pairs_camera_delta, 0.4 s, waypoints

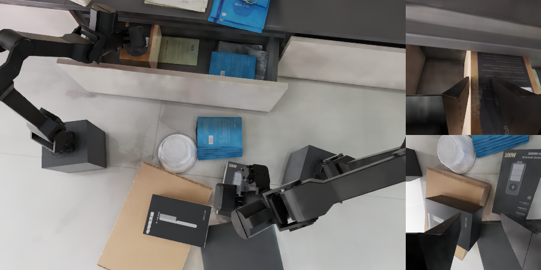R 85 166 700, -43 10 90, 90 17 41, 49. L -257 -340 874, 19 -51 84, 98 5 -19, 30. Camera 970, 1 -23 -97

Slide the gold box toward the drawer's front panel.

R: position x=+0 y=+0 z=+0 rotation rx=-0.1 ry=+0.0 rz=+0.0 grip=+1 | L: position x=+20 y=+5 z=+2 rotation rx=-0.7 ry=+0.2 rz=+0.6
